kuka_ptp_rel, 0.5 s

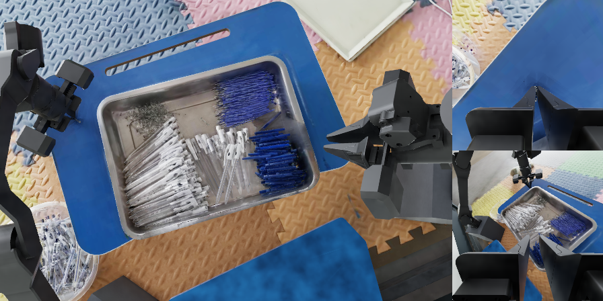R joints 1 70 73 -44 0 22, 169 -91 273, 37 67 -65, 70 -66 -29, 13. L joints 44 136 114 -69 0 -54, 445 302 13, -2 0 -100, 67 -74 -1, 2. Camera 137 81 761, 16 -7 -98, -38 -92 0

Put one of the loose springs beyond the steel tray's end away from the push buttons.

R: GRIP(13.8)
L: PTP_REL {A1 0.39, A2 -0.65, A3 -0.17, A4 -0.64, A5 0.68, A6 0.40}
L: GRIP(15.7)
